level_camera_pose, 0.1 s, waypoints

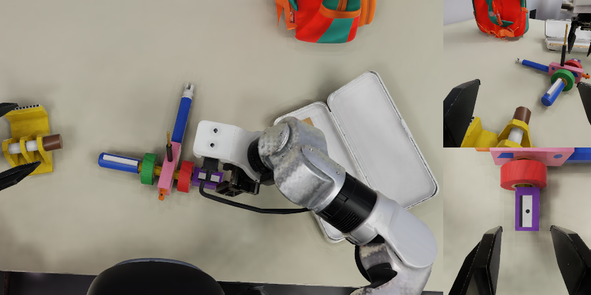R 3 860 210, -52 85 0, 18 11 98, 38. L -265 796 247, 91 7 40, 40 -3 -91, 81. Camera 913, 0 96 28, 100 0 0
R501715302448585500518511598038 L434699312591507540540497409081

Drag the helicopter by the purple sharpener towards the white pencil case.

R499719303447585500518511598039
